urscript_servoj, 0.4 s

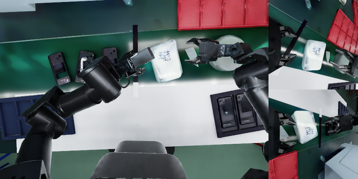R joints -3 -48 26 -97 1 8 60, 375 -211 91, 8 64 -76, 100 -3 8, 68. L joints -18 25 -52 -121 10 84 -18, 333 10 92, 23 -38 -90, -89 -45 -4, 68. Camera 276 -8 861, -9 5 -99, 0 -100 -5
servoj([-0.0570, -0.8378, 0.4584, -1.6991, 0.0250, 0.1363, 1.0541]) # right
rq_move(93) # right
servoj([-0.3157, 0.4280, -0.9145, -2.1197, 0.1827, 1.4647, -0.3180]) # left
rq_move(92) # left

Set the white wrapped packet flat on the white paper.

servoj([-0.1646, -0.8316, 0.5493, -1.6406, 0.0897, 0.0899, 1.1765]) # right
rq_move(101) # right
servoj([-0.4436, 0.3862, -1.0452, -2.0546, 0.2617, 1.4939, -0.3199]) # left
rq_move(109) # left
